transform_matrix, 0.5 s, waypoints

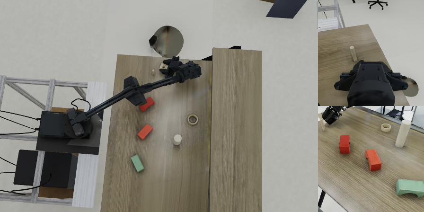R 316 265 22, -79 27 -56, 32 95 1, 29. Camera 318 -226 1323, -1 24 -97, 100 5 0
matrix: -0.532 0.316 -0.785 0.316 0.168 0.949 0.268 0.265 0.830 0.011 -0.558 0.022; gripper: 0.029

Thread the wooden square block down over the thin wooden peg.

matrix: -0.569 0.340 -0.749 0.319 0.154 0.939 0.309 0.270 0.808 0.060 -0.587 0.070; gripper: 0.018
